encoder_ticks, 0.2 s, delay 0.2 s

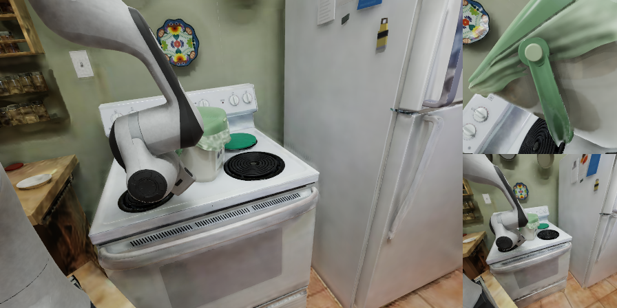R joints 2 6 -6 -163 129 109 -73, 405 106 158, 69 69 -22, 30 -54 -79, 78. Camera 33 -436 438, 70 57 -43, 59 -80 -9
2074,2118,1984,188,3516,3291,1221,78

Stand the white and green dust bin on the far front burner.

2077,2139,1982,184,3553,3280,1181,78
